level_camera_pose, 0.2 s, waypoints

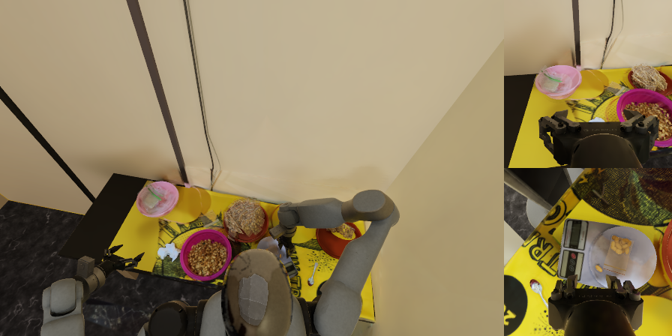R 185 1215 458, 2 99 -17, -52 15 84, 53. L -459 1015 396, 27 60 75, 95 -3 -32, 102. Camera 1304, 2 77 63, 100 -2 0
R546804364502599483448515584053 L385754349527560575595497468102

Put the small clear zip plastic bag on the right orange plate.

R524804369505600502469500595065
